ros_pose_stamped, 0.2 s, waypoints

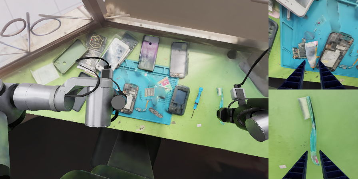R 291 -340 17, 0 0 -100, 26 -97 0, 31. L 214 130 43, 1 -1 -100, 34 -94 1, 34. Camera 283 59 758, -1 0 -100, 30 -95 0
right_pose: {position: {x: 0.2907, y: -0.3401, z: 0.0167}, orientation: {x: -0.991, y: -0.131, z: -0.001, w: 0.001}}
right_gripper: {position: 0.0311}
left_pose: {position: {x: 0.2136, y: 0.1304, z: 0.0431}, orientation: {x: 0.985, y: 0.171, z: 0.002, w: 0.004}}
left_gripper: {position: 0.0340}

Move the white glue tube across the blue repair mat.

right_pose: {position: {x: 0.2907, y: -0.3394, z: 0.0174}, orientation: {x: -0.992, y: -0.130, z: 0.001, w: 0.000}}
right_gripper: {position: 0.0318}
left_pose: {position: {x: 0.2114, y: 0.1310, z: 0.0211}, orientation: {x: 0.985, y: 0.173, z: -0.001, w: 0.003}}
left_gripper: {position: 0.0349}
